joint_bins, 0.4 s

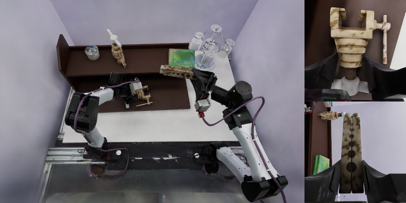R joints 14 46 49 2 -51 -84, 256 -128 404, 43 90 5, 3 -6 100, 44. L joints -12 96 48 -5 38 49, 351 150 57, 33 -70 -63, -94 -32 -13, 58. Camera -167 39 971, 46 0 -89, 3 -100 2

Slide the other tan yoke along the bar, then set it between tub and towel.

128 128 128 128 128 128 0 128 127 126 131 127 127 167
